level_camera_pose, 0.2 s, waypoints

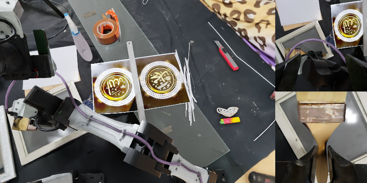R -328 667 144, -71 71 1, 0 -1 100, 21. L -262 396 226, -4 76 65, 100 1 5, 87. Camera 762, 0 93 37, 100 0 0
R418667286429571501500499600021 L435599306496576565600501505087

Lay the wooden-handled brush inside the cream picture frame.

R415678288435576504506500600000
